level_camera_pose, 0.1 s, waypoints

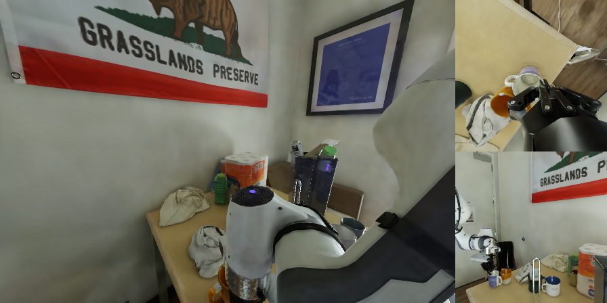R 42 463 229, 0 100 2, -39 2 -92, 6. Camera 544, 0 21 98, 100 -1 0
R510616307500600502461502408006

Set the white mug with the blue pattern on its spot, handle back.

R511603306501600501442501419000
